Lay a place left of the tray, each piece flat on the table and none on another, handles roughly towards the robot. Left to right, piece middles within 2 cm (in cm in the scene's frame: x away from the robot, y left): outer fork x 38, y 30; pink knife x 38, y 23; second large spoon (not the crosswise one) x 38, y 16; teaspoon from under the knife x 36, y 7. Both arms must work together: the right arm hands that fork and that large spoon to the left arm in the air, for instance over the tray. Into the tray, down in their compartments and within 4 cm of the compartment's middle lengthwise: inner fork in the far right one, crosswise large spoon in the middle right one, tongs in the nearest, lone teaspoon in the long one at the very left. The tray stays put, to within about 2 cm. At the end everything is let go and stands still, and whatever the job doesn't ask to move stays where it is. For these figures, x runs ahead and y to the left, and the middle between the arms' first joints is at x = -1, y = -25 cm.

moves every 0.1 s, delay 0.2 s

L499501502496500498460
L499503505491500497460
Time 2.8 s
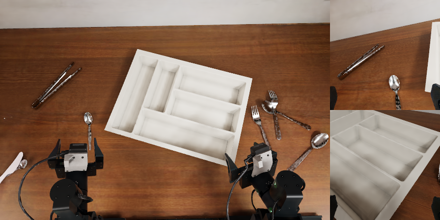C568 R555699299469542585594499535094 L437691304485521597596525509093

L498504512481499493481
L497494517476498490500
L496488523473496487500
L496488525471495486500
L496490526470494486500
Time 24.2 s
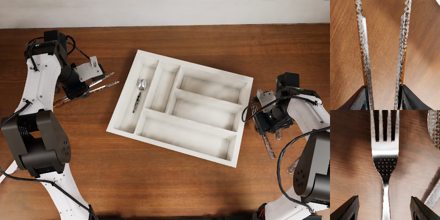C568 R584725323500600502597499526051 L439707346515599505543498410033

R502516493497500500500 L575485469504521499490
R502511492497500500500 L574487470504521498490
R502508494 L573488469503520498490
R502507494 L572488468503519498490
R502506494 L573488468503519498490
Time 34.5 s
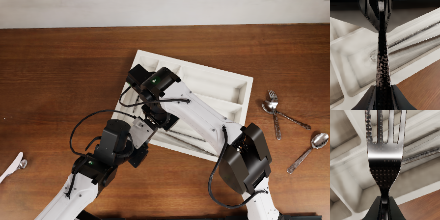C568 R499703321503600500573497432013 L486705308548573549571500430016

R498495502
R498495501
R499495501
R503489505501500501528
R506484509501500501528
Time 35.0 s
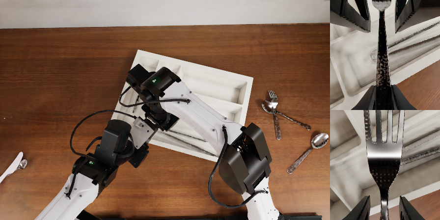C568 R499703321503600500573497432030 L486705308547573550572501431016

R522474519502500502513 L494499495
R537468527 L488498489
R558478525501492501500 L468497482
R568484520503483503500 L451498478
R575495507502477502500 L439500487502495500490
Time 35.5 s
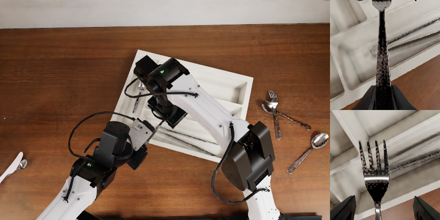C568 R509698327504600498572495431057 L482704305545574549574500432016

R577503502500474501500 L438500498504492500490
R577509500499473500500 L436502505504491500490
R577511499499473500500 L434505506503493500490
R576510498499472501500 L435504508502494499490
R575509498500472501500 L435500512503495499490
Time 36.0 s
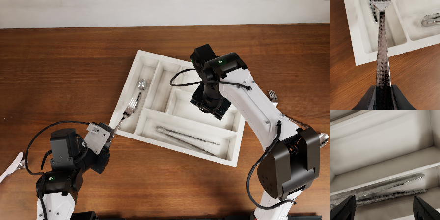C568 R541700329504600499585496448057 L450706305530575559588502453016

R574510498500471502500 L433492517507495501490
R574511497500471502500 L430489519508494502490
R573511496500471502500 L428491520508493502490
R572510496500470502500 L426492520507492502490
R564512496500470502500 L425493519506491502490
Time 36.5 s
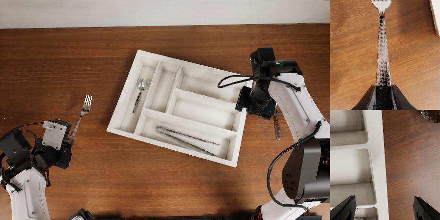C568 R574705329504600498596496471057 L420709309520577561596499471016

R558517497499470502500 L425493517506490502490
R541533497498476503500 L423494517506489502490
R529546497497483503500 L423494516505488501490
R512550494496489504500 L429500514505487501490
R503550491496493504500 L434505512504486501490
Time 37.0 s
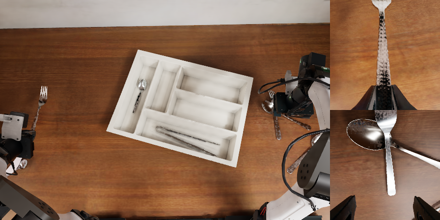C568 R598712330505600502600495496057 L388710316506576565599502488016

R499540492497496504500 L452521508503490499490
R498531491497497504500 L465535505502494498490
R498524492497499504500 L481541501501497498490
R499522493498499504500 L490541500
R499518492498499504500 L495531499
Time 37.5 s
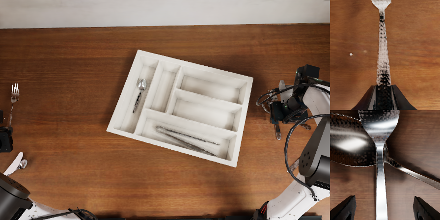C568 R599725330505600501600495502057 L370721320497574567600504500016

R499514491497500504500 L502529495500499497490
R498510492498500504500 L504525494499499496490
R498509493498500503500 L503522494500499496490
R498509493498500503500 L502516495500500497490
R498509493498500504500 L504514494500500496490
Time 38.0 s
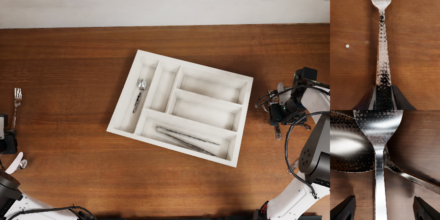C568 R599728330504600500600496502057 L367728321496573568600505501016

R498509494498500504500 L505514493499500496490
R498509494498500504500 L505514494499500496490
R498509494498500503500 L505514493499500496490
R499508494499500503500 L505514493499500496490
R498508494499500503500 L505514493499500496490
R498508494498500504500 L505514493499500496490
R498507493498500504500 L505514493499500496490
R498507494498500504500 L505514494498499497490
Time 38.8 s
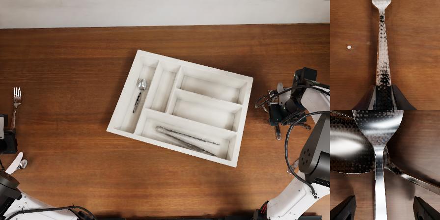C568 R599728330504600500600496502057 L367728322496572569600505500016

R498507494498500503500 L505513494497499497490
R498507494498500503500 L505513494497499497490
R498507494498500504500 L504513494497499497490
R498507494499500504500 L505513494497499497490
R498507494499500504500 L505513494497499497490
R498507494498500503500 L505514494497499497490
R498507494498500503500 L505513494497499497490
R499507494498500503500 L505513494497499497490
R498507494498500504500 L505513494497499497490
R498507494499500504500 L505514494497499497490
R498507494499500504500 L505513494497499497490
R498507494498500504500 L505513494497499497490
R498507494498500503500 L505513494496499498490
R498507494498500503500 L505513494496499497490
R498507494498500503500 L504513494496499497490
R498510494498500504500 L504513494496499498490
R498513494499500504500 L504513494497499498490
R498512494499500503500 L505513494496499497490
R498510494499500503500 L505513494496499497490
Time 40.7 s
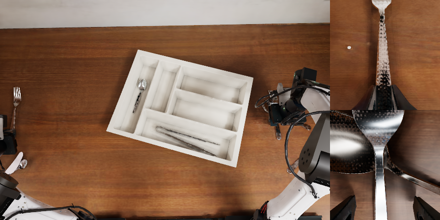C568 R599729329504600500600496502057 L367728322497571570600505500016

R498510494498500503500 L504513494496499498490
R498510494498500503500 L504513494496499498490
R498510494 L504513494496499498490
R498510494 L505513494496499497490
R499510494 L505513494496499498490
R499510494 L504513494496499498490
R498510494499500502460 L505513494496499497523
R498510494499500502460 L505513494496499497523
R500510493498500501463 L505513494496499497518
